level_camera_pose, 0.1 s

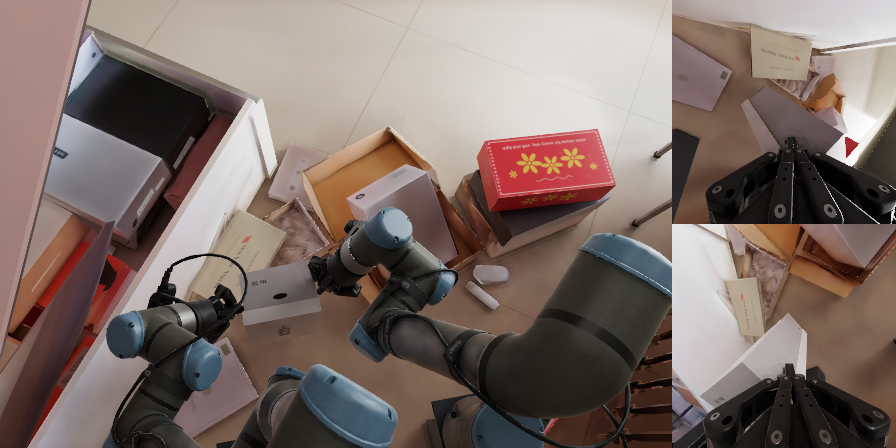R -32 1189 302, -41 90 -13, 82 30 -48, 0. L -213 1181 256, 44 83 35, 31 -50 81, 0. Camera 1579, 0 93 36, 100 0 0
R492797326459590487582530452000 L447795314544583535531450581000

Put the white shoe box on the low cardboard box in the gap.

R488782334456588483584533457000 L445780320536581546529444577000
